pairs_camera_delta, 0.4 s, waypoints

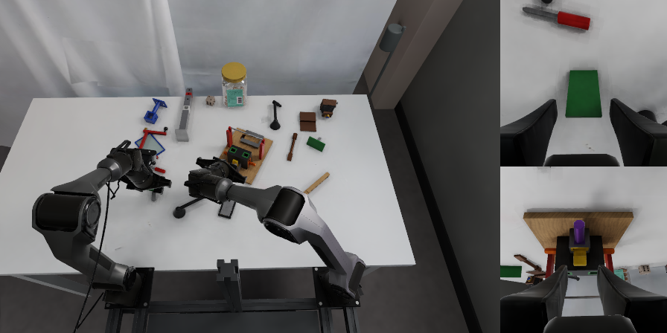R -69 -1 990, 28 -20 94, -91 -38 19, 31. L -322 72 988, 0 42 91, 99 12 -6, 59. Camera 951, 1 -50 -87

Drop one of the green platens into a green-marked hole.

R: position x=+0 y=+0 z=-1 grip=+1 | L: position x=+0 y=+0 z=+0 rotation rx=+0.0 ry=+0.0 rz=-0.1 grip=-4
